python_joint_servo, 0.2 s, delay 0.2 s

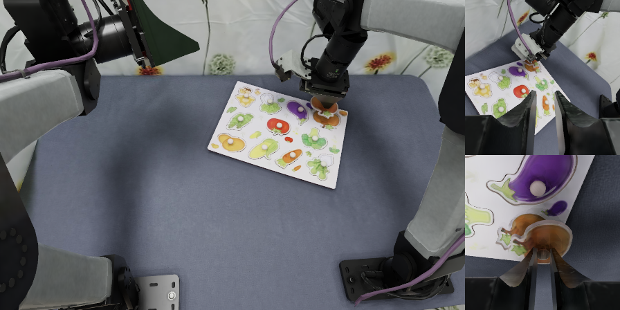R joints 11 118 92 -60 -5 -69, 391 -199 48, 5 9 -99, 98 -18 3, 13. L joints 5 87 50 37 72 -33, 358 108 253, 37 -93 0, -78 -32 54, 18. Camera -25 77 565, 48 -7 -88, -8 -100 4
right.servo_j([0.186, 2.067, 1.599, -1.042, -0.082, -1.210])
right.gripper.move(0.013)
left.servo_j([0.079, 1.526, 0.877, 0.648, 1.264, -0.573])
left.gripper.move(0.018)

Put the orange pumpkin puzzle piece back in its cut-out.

right.servo_j([0.178, 2.091, 1.577, -1.090, -0.095, -1.209])
right.gripper.move(0.000)
left.gripper.move(0.019)
